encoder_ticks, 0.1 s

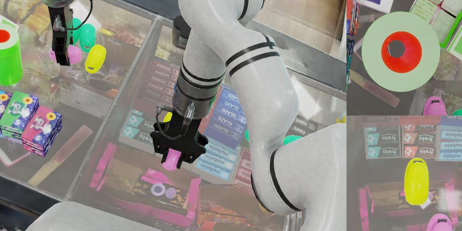R joints 104 104 -102 -25 -115 -110 220, 348 -19 37, -15 -5 -99, 7 -100 4, 21. L joints -80 -88 76 29 143 104 -295, 473 235 32, 7 -7 -100, 94 33 4, 44. Camera 0 -3 709, 53 1 -85, 33 -92 19
3227,3232,882,1761,736,796,4552,21,1143,1052,2912,2380,3675,3231,-1311,44

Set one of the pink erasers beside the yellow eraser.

3219,3241,878,1757,733,805,4553,0,1147,1043,2916,2375,3678,3220,-1310,44
